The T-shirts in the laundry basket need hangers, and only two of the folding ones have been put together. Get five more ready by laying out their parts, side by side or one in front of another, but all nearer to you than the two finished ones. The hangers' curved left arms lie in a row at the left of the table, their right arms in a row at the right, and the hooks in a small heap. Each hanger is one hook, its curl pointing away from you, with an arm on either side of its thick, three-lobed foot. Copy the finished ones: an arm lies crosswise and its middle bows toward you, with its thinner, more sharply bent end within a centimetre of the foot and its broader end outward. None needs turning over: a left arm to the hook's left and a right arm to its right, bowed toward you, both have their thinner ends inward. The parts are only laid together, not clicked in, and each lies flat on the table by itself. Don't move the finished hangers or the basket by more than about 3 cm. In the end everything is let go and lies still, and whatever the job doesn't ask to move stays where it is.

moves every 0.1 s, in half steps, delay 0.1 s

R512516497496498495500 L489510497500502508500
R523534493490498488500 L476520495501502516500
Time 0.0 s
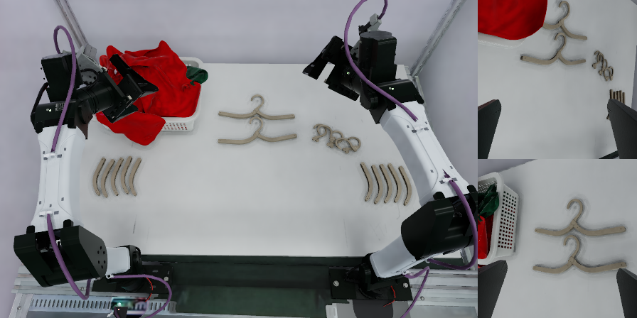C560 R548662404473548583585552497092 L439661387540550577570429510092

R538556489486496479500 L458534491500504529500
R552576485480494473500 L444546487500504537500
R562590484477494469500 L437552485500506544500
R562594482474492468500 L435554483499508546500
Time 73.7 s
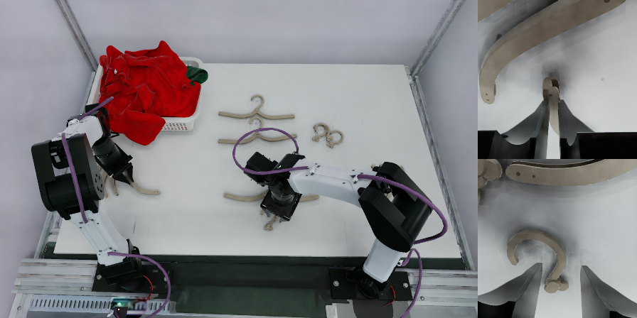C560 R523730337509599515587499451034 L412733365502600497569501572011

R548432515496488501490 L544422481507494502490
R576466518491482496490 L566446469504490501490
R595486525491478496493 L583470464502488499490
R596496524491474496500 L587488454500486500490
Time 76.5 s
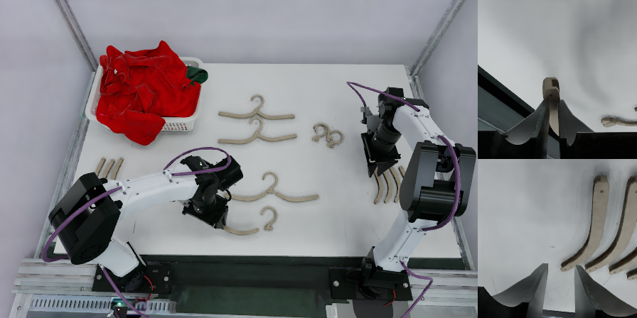C560 R594723367502600501600498508024 L483726328499600496546504589011

R529502513497490503500 L513490517507496496490
R526502511497490503500 L513490515508496498490
R524502512497492503500 L512490513506498498490
R524502510497492503500 L507494510
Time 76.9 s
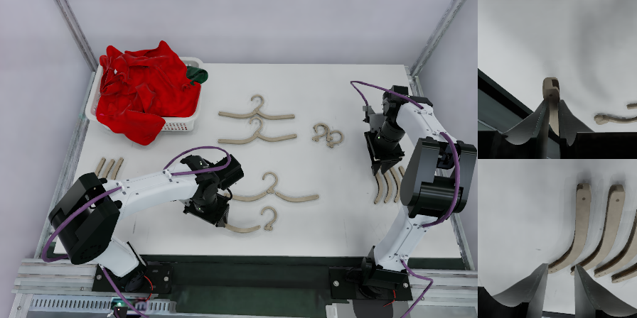C560 R597723368502600500599498512024 L484725329500600498544502590011

R524502510497494503500 L504498505
R519500507497494503500
R512500505497496503500 L497502497
R509500504 L498502499
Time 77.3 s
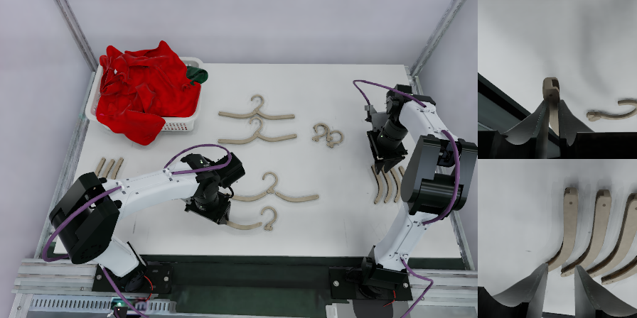C560 R599724370502600500599498514024 L485724330501600500543500590011

R507500502
R507500504
R507500504
R507500502
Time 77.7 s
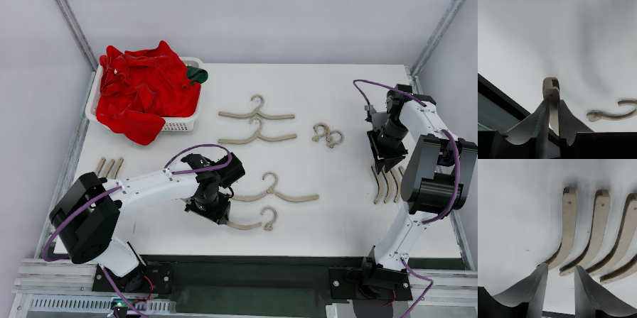C560 R600724370502600499599498515024 L485725330500600500543500590011

hold
hold
hold
hold
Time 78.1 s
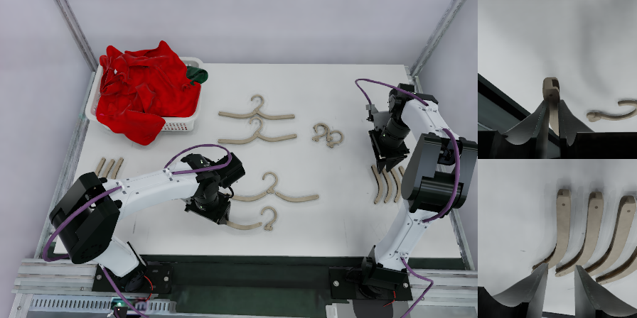C560 R601724370501600499599499515024 L485725330500600500543500590011

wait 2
R501518502 L504518499
R500534500 L508534498
R501544498 L510542499
R501546496 L507540496
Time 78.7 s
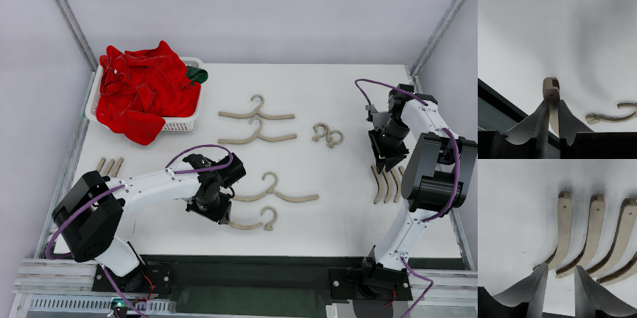C560 R601724370501600499599500515024 L485726331500600500543500590011

R501540498 L505534496
R502528501 L503522497
R501518502 L501516496
R502514499 L498510494
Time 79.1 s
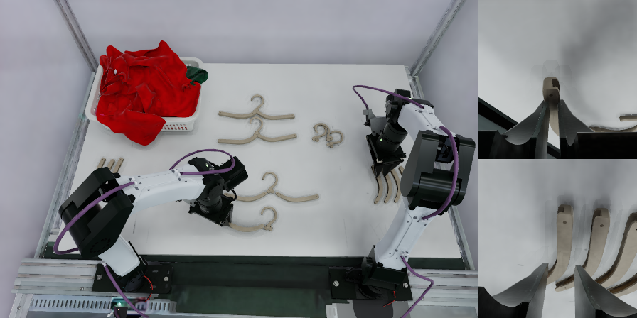C560 R601729370500600498599500515024 L486730331500600499543500590011

R501512498 L496508495
R501520496 L496508493
R501526496 L496508493
R501524496 L496508493
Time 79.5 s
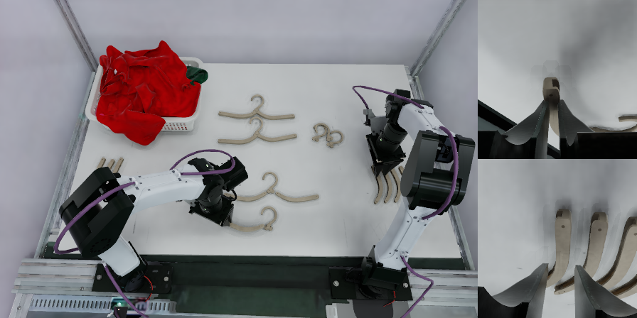C560 R601730370501600499599500515024 L486731331500600500543500590011

R500522500 L499510496
R502518499 L500514500
R500516500 L500512500
R501514496 L500514500
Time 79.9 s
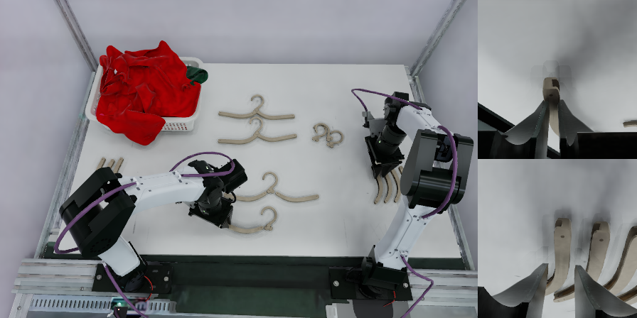C560 R601732370501600499599500515024 L486732330500600500543500590011

R501512496 L502514501
R501510496 L502512501
R501508498 L502508501
R499508498
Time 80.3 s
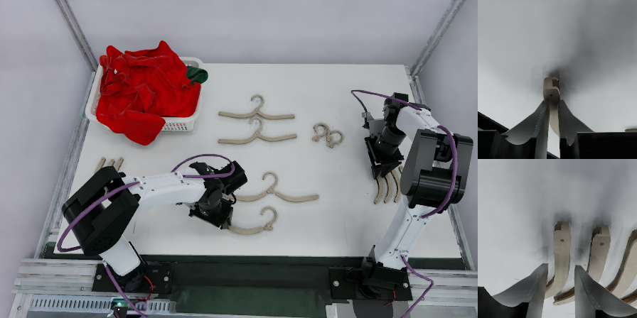C560 R601733370501600499599500515024 L486734330500600499543500590011

R499506496
R499504498
hold
hold
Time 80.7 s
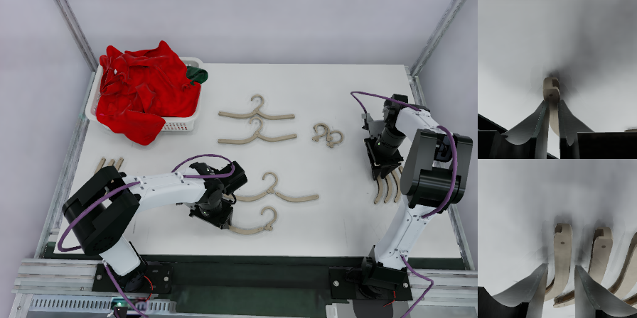C560 R601734370500600498599500515024 L486734330500600500543500590011

hold
R500500500500500500476 L500500500500500500524
R500500500500500500476 L500500500500502500524
R500500500500500500485 L500500500500502500522
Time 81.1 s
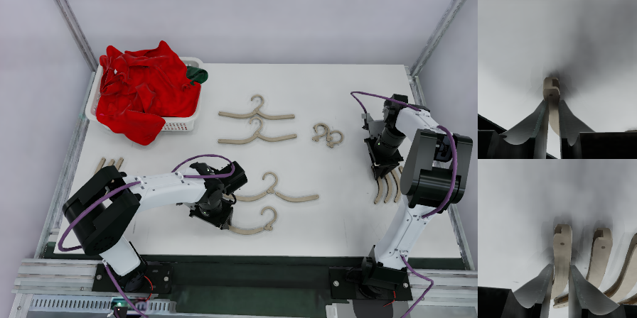C560 R601734370501600499599500515013 L486735330500600500543500590022

R500500500500500500490
R500498500500500500490
R500500500500500500490
hold
R500464500 L500464500
R498430501 L499430498
R490412495502506499490 L491410507502506499500
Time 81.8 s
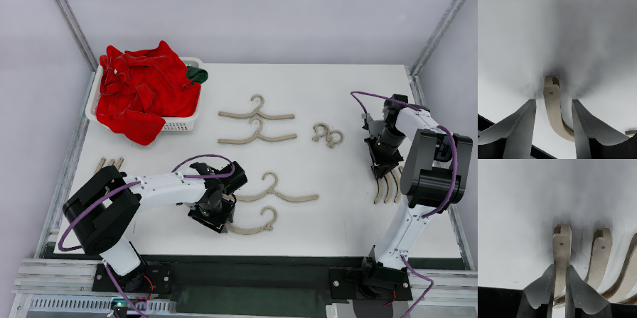C560 R601733370500600498599500515011 L486734330500600499543501590034

R482402488504512499490 L483398513504510501500
R458422464502528499490 L452424522508522506491
R439440449502542499490 L423454530509530516490
R424462439502554499490 L403476540510536522492
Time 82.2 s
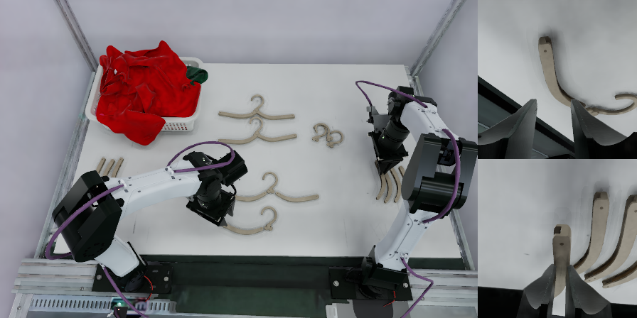C560 R600725369501600499599500511011 L486724331501600501547498588032

R417478430500558500490 L401482545513542523500
R419482436500564500490 L403482545516548520500
R423482441502566499490 L403480545518550520500
R422482445504566499490 L400484543520550519500
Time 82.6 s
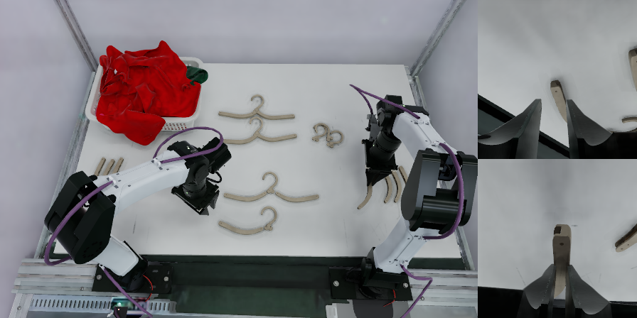C560 R588722358500600497599499485011 L472722339492599506561500579025

R422484445504566499490 L401486545520550519500
R422486447506568498490 L401490547520550519500
R425488449506568498490 L407488554524550518500
R425488449506568500490 L410488557526552518500
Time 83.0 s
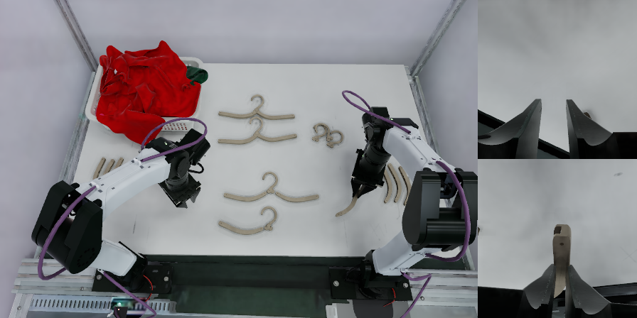C560 R579722350500600496592498462011 L460722343487598513574501568025

R425488451506568500490 L411488559527552515500
R425490451506570500490 L412486563529552515500
R425492449504570499490 L412486565531552514500
R424496447502572499490 L416484568531552514500
